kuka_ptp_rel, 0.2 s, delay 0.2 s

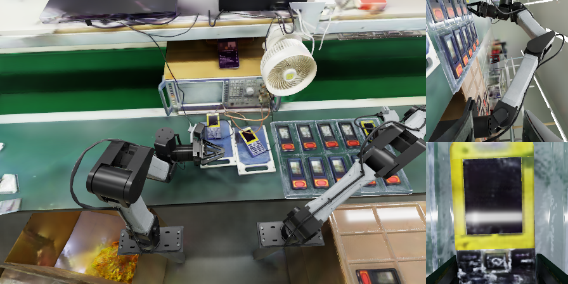R joints -56 147 128 -60 -18 -54, 344 -648 18, 36 2 -93, 1 -100 -2, 59. L joints -17 98 24 67 74 -73, 241 -11 153, -1 -100 -4, -16 -4 99, 39. Camera -129 16 842, 51 -1 -86, -4 -100 -2

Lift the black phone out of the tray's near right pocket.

R: PTP_REL {A1 -3.18, A2 -5.87, A3 -8.61, A4 3.21, A5 -2.93, A6 -3.16}
R: GRIP(58.0)
L: GRIP(40.2)
